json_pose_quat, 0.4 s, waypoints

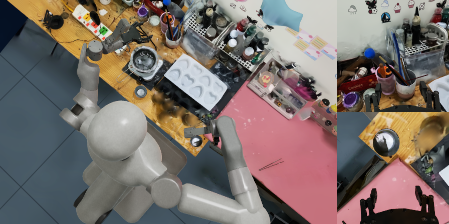R 314 -220 135, 0 0 -100, 64 77 0, 70. L 457 322 236, 92 -25 -29, -27 -96 -2, 70. Camera 62 -170 1487, 14 13 -98, 66 -75 0
{"right": {"position": [0.314, -0.220, 0.135], "rotation": [0.001, 0.342, 0.940, 0.000], "gripper": 0.070}, "left": {"position": [0.457, 0.322, 0.236], "rotation": [0.075, 0.795, -0.115, 0.591], "gripper": 0.070}}

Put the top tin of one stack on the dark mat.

{"right": {"position": [0.250, -0.184, 0.081], "rotation": [0.000, 0.340, 0.941, 0.000]}}
